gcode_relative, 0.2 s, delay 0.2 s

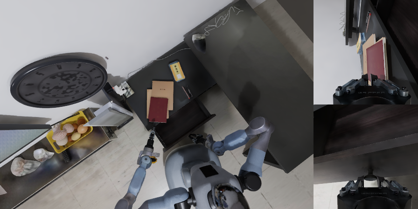R 298 -24 -99, 42 51 -75, 33 -86 -39, 30. L 470 247 85, 85 -47 -23, -20 11 -97, 7. Camera 453 226 1518, 11 -2 -99, -26 -97 -1

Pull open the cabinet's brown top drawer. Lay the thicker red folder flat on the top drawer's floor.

T1 G91 G1 X0.0 Y0.0 Z0.0 A0.0 B0.0 C0.0 S0.0
T2 G91 G1 X5.3 Y-0.7 Z-11.3 A-0.8 B-1.4 C0.4 S22.4
